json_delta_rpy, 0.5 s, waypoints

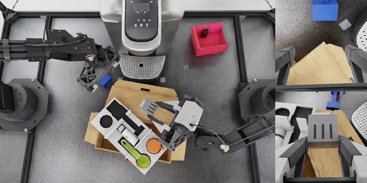R -50 -34 198, 46 77 -43, 86 -51 -1, 37. L 82 138 116, 0 0 -100, 78 -62 0, 69. Camera -165 1 815, 27 2 -96, 1 -100 -2

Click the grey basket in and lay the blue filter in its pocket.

{"right": {"position": {"x": -3.8, "y": 1.2, "z": 3.4}, "rotation": {"roll": 0.2, "pitch": 0.3, "yaw": 0.7}, "grip": 0.37}, "left": {"position": {"x": 18.6, "y": 10.8, "z": -23.1}, "rotation": {"roll": -0.1, "pitch": 0.1, "yaw": -0.1}, "grip": 0.99}}
